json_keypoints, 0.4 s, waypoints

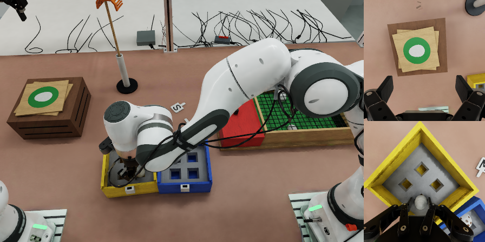R 181 143 69, 0 -1 -100, 75 -66 0, 51. L 547 508 470, 1 2 -100, -12 -99 -2, 88. Camera -195 7 869, 60 -4 -80, -7 -100 0
{"right": {"points": [181.6, 144.2, 188.5, 154.6, 166.8, 68.4, 207.8, 119.7, 68.6]}, "left": {"points": [545.6, 504.8, 589.8, 540.6, 454.1, 468.6, 553.3, 561.1, 471.2]}}

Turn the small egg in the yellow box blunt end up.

{"right": {"points": [180.8, 142.1, 185.3, 160.1, 160.4, 65.2, 201.9, 122.7, 65.4]}}
